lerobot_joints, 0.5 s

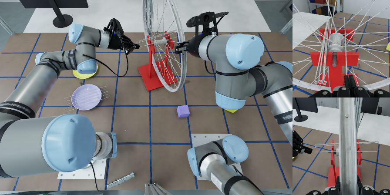R joints 106 -126 118 -135 -87 -3, 358 -116 491, 72 26 -64, 35 -94 0, 24. L joints -84 -79 -121 -46 36 62, 484 77 357, 30 -78 -54, -93 -36 0, 4. Camera -114 24 942, 46 0 -89, 0 -100 0
{"right_j1.pos": 106.5, "right_j2.pos": -126.1, "right_j3.pos": 118.1, "right_j4.pos": -134.7, "right_j5.pos": -86.9, "right_j6.pos": -3.0, "right_grip.pos": 28, "left_j1.pos": -83.6, "left_j2.pos": -79.4, "left_j3.pos": -120.9, "left_j4.pos": -45.7, "left_j5.pos": 36.2, "left_j6.pos": 61.6, "left_grip.pos": 5}

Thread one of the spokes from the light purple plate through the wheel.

{"right_j1.pos": 106.5, "right_j2.pos": -126.1, "right_j3.pos": 118.1, "right_j4.pos": -134.7, "right_j5.pos": -86.9, "right_j6.pos": -3.0, "right_grip.pos": 0, "left_j1.pos": -86.0, "left_j2.pos": -81.5, "left_j3.pos": -120.0, "left_j4.pos": -41.8, "left_j5.pos": 37.3, "left_j6.pos": 58.0, "left_grip.pos": 0}
